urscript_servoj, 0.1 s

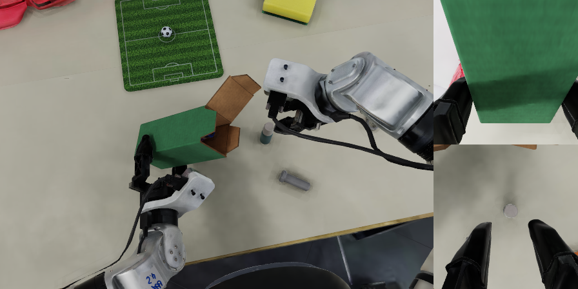R joints -98 -67 75 6 61 57 45, 330 -124 111, 21 41 -89, 87 -49 -2, 34. L joints -39 45 -58 -32 -20 52 49, 329 71 71, 98 -14 -17, -22 -58 -79, 64. Camera 103 28 672, 34 -7 -94, -20 -98 0
servoj([-1.7086, -1.1725, 1.3019, 0.0973, 1.0696, 0.9871, 0.7783]) # right
rq_move(148) # right
servoj([-0.6835, 0.7941, -1.0194, -0.5542, -0.3455, 0.9130, 0.8529]) # left
rq_move(56) # left

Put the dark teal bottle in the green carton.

servoj([-1.7103, -1.1763, 1.3037, 0.0975, 1.0663, 0.9919, 0.7740]) # right
rq_move(150) # right
servoj([-0.6801, 0.7929, -1.0299, -0.5539, -0.3388, 0.9119, 0.8562]) # left
rq_move(184) # left
